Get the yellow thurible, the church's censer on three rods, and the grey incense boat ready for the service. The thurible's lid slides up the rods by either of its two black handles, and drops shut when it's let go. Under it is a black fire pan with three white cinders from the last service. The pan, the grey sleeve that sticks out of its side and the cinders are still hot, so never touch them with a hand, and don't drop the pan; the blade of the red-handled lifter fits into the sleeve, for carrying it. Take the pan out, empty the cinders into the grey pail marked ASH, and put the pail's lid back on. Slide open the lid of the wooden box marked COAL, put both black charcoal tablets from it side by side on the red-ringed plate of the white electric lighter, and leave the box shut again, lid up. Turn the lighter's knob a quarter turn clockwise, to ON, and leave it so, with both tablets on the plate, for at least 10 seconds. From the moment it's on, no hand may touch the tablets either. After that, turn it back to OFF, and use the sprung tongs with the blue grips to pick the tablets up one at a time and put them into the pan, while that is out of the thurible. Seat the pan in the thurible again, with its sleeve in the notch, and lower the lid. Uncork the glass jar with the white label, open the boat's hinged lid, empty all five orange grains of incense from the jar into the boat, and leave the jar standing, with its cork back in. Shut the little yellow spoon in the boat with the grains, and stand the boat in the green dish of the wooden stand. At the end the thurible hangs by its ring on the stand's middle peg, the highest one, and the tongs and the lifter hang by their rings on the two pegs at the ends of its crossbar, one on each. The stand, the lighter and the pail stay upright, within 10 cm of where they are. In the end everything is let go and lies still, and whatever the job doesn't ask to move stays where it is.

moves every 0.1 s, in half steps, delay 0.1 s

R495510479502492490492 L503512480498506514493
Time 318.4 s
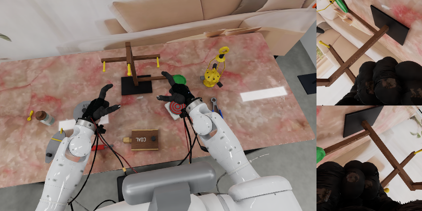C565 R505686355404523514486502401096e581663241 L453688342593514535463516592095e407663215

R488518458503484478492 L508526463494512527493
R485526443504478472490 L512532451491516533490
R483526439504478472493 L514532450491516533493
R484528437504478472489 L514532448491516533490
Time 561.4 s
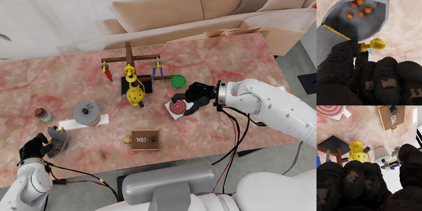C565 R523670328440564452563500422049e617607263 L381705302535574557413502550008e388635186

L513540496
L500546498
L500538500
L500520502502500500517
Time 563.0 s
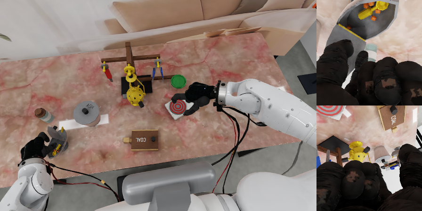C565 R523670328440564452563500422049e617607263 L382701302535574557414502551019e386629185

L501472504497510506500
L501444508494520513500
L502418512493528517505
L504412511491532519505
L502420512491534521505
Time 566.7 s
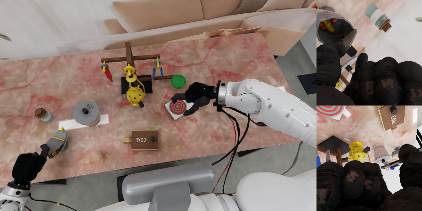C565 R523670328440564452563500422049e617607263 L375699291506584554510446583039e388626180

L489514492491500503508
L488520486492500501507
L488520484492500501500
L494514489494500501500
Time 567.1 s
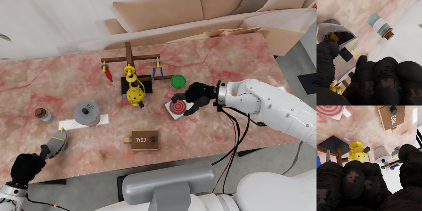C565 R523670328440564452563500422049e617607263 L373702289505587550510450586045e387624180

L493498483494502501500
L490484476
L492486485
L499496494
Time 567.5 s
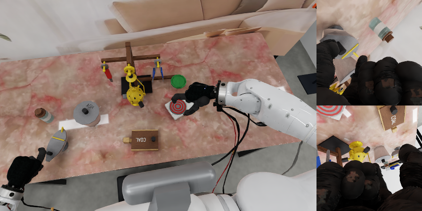C565 R523670328440564452563500422049e617607263 L371701286505588547511452587045e387622179

hold
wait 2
L505502505492486499507
L508502513484472500507
L516498517484468500509
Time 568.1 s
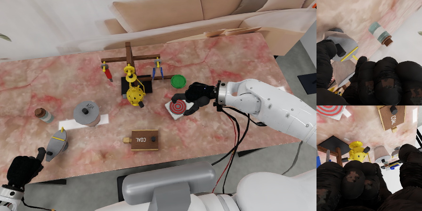C565 R523670328440564452563500422049e617607263 L371702287499592540499460592053e388622178

L517498519486468500506
L517500519484468500507
L519498521484468500506
L517498523486468500507
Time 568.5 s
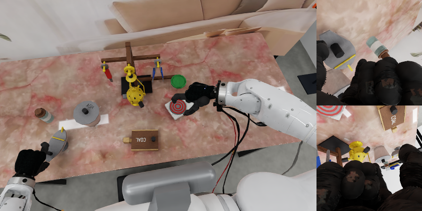C565 R523670328440564452563500422050e617607263 L373702290489596526475472593062e389624178

L519498523486468498505
L519498523486468498507
L518498527486468500506
L518498527486468500507
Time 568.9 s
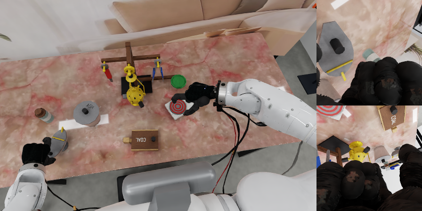C565 R523670328440564452563500422050e617607263 L374703292485598512454482587070e388630183

L520496529486470500505
L517496531486470500507
L515496531486470500506
L510498524494482499500
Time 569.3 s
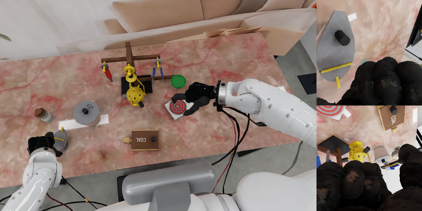C565 R523670328440564452563500422050e617607263 L377703295484599495435493576079e387640194

L509498522494484499505
L504504513488476500505
L509500520492480501500
L509500520492480501505
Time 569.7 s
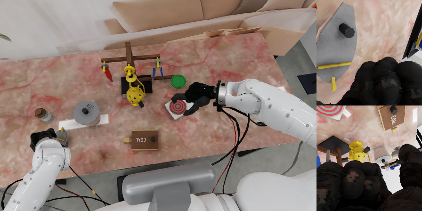C565 R523670328440564452563500422050e617607263 L379704298485598486424498565085e390649206

L507502517488476500505
L507502519490480498500
L506500515498492500500
L501500506
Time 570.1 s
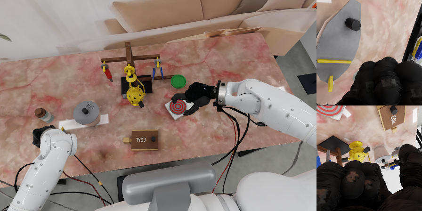C565 R523670328440564452563500422050e617607263 L380704301487597479417501556088e392654213

hold
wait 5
L493514493
L486530484
L487540480
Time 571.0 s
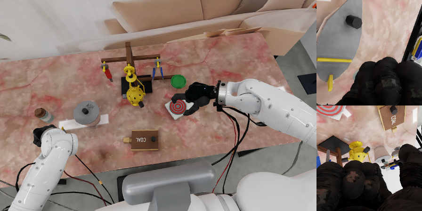C565 R523670328440564452563500422050e617607263 L378708300486597480418500557088e393654212

L490538486
L497534491
L501532494
L501520496498500500460
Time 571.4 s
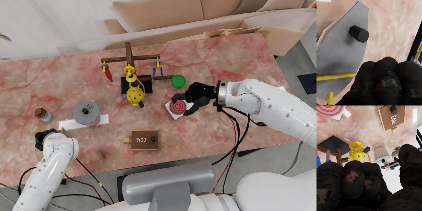C565 R523670328440564452563500422050e617607263 L377713299486597480418500557079e394655211

L501508496500500500460
L503506492498500500460
L504508490496500499460
L504508490496500499460
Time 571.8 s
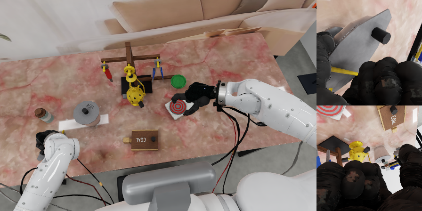C565 R523670328440564452563500422050e617607263 L377713299485597481418499557054e394655211

L504508490496498499460
L504508490496498497460
L503508492
L501508492
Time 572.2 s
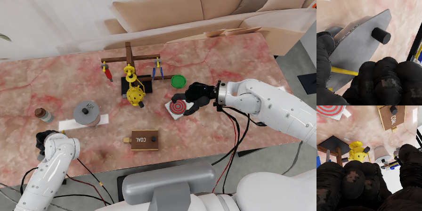C565 R523670328440564452563500422050e617607263 L377713299486597481417499556054e394655211

L503490492
L503474492
L500456498
L495446503
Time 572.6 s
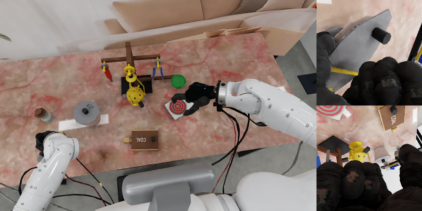C565 R523670328440564452563500422050e617607263 L378709298487597479417501556054e393654211

L496450501
L498454502
L498472502
L497488504e505504497
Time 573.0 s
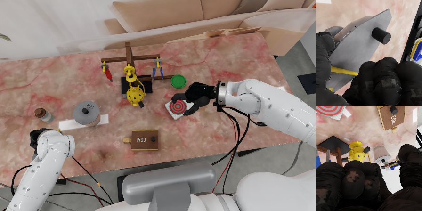C565 R523670328440564452563500422050e617607263 L378702298487597479417501556054e392653211

L498494502e507506497
L498496500
L498496502
L498496502
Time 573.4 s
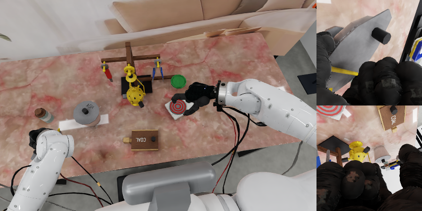C565 R523670328440564452563500422050e617607263 L378701298487597479417501556054e392652210

L498496502
L498496502
L498496502
L498496502
L500496502
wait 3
L518500503502516500490
L536502506502532500490
L546506501500538498490
L549506499500538498490
L547506499502538500490
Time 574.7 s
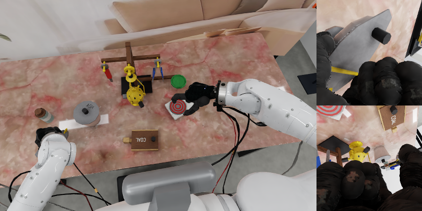C565 R523670328440564452563500422050e617607263 L387701300482597487437499577054e389648205

L547506499502538498490
L547508499500538498490
L544506501502536500490
L547506499502536498490
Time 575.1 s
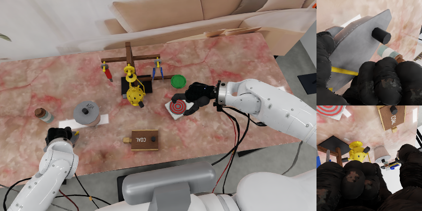C565 R523670328440564452563500422050e617607263 L395702302480598493457497590054e386643201

L549506499500538498490
L544506501500538500490
L544506501502538498490
L547508499502538498490
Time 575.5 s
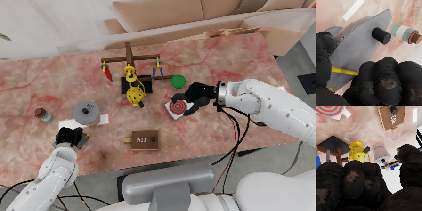C565 R523670328440564452563500422050e617607263 L405703303481598501484496599054e382637200

L545506499500538500490
L544506501500538498490
L546506503502536498490
L542508502502536500490
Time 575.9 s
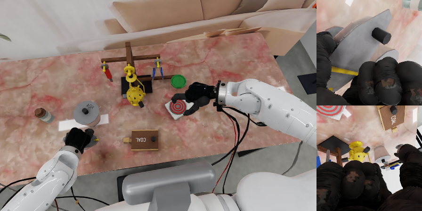C565 R523670328440564452563500422050e617607263 L415703304483598508511494599054e378632201

L542508502502536498490
L540504506502536498490
L540506506502536500490
L542504506504536501490
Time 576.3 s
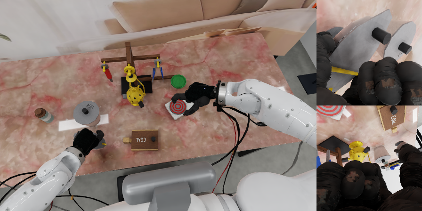C565 R523670328440564452563500422050e617607263 L426704305487598515541491591054e376630204

L543504507502538498490
L542508506502538498490
L537510510504536499490
L523526506502520498490
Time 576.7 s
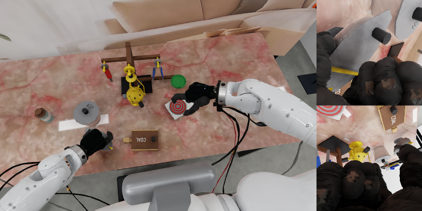C565 R523670328440564452563500422050e617607263 L434706306492598519563489577054e376631207

L511540506500508500490
L504540501
L502530500
L500516500
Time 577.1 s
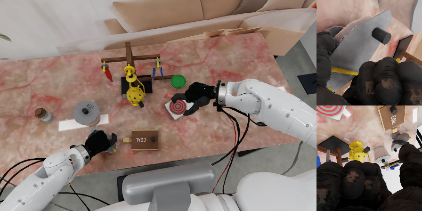C565 R523670328440564452563500422050e617607263 L435713306493598520566490575054e378636208

L500506500
L500500502500498498538
L502500502500498498538
L502500500500498500529
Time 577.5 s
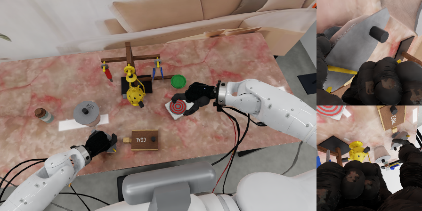C565 R523670328440564452563500422050e617607263 L435713307493598520565489575086e379636208

L500500500500500500505
hold
hold
L498480498
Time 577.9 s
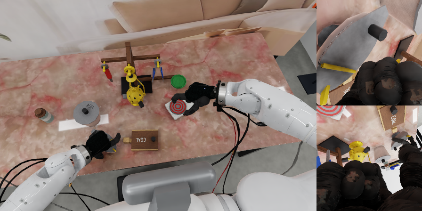C565 R523670328440564452563500422050e617607263 L436713307493598520565489575088e378635208

L498456500
L498446500
L498448498
L501472496
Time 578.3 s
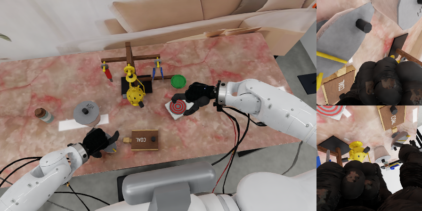C565 R523670328440564452563500422050e617607263 L435702307493598520565489575088e376631209

L500492498
L499504496
L498502498
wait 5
R479508493510490500500 L476494498498488498500
R457516487520480499500 L452484499495476495500
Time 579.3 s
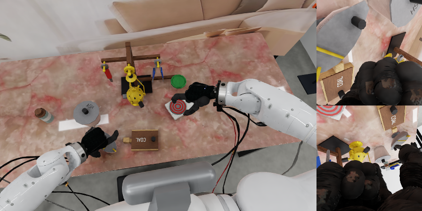C565 R521671328443568453566504425050e616609265 L432701307494598518560489579088e373625208

R442520481524474502506 L437480500494470497500
R440522481524474502506 L433478500494468497500
R462514486512484502500 L458486498496480497500
R463514488514484500500 L456486499496480499500
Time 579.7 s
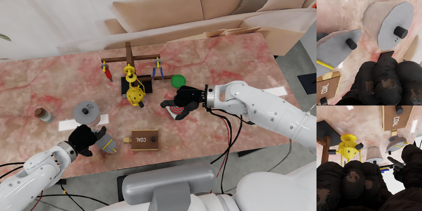C565 R511674325449573455576514437054e613613269 L422697307493599514545490589088e370616209

R455520487522478499500 L443480499495470495500
R461512488514484502500 L458486499498482500500
R461514488514484500506 L462490494496484499500
R453522487522478499506 L444484495493472495500
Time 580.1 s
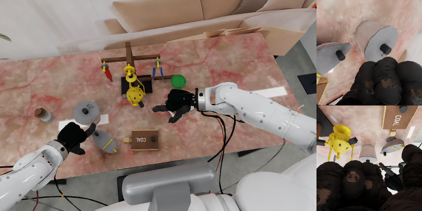C565 R504677323456580460584521450057e610617273 L413694307494599510530492595088e368608210

R463514488514486502500 L454486499496478497500
R463514488514486502500 L455482503499478496500e519532454
R453520487522478499500 L441480499495470493500e521534455
R462514486514484500500 L455480505499476496500
